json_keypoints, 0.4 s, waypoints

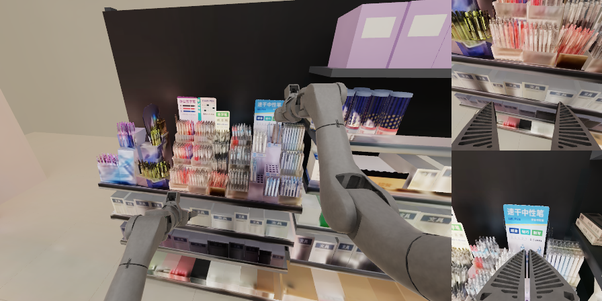R 733 -230 440, 92 0 -40, 0 -100 0, 5. L 533 221 44, 77 -1 -64, -1 -100 0, 119. Base. Camera -108 24 678, 90 -1 -44, -1 -100 -1
{"right": {"points": [622.6, -229.4, 487.9, 732.6, -217.2, 439.9, 732.5, -241.9, 439.9]}, "left": {"points": [441.0, 222.6, 120.2, 532.6, 152.0, 43.8, 534.2, 290.9, 43.6]}, "base": [0.0, 0.0, 0.000]}

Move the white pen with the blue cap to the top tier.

{"right": {"points": [667.5, -214.7, 487.6, 777.7, -204.8, 439.8, 777.7, -225.1, 440.0]}, "left": {"points": [441.0, 222.6, 120.2, 532.7, 152.0, 43.7, 534.2, 290.9, 43.5]}, "base": [-0.7, -0.1, -0.001]}
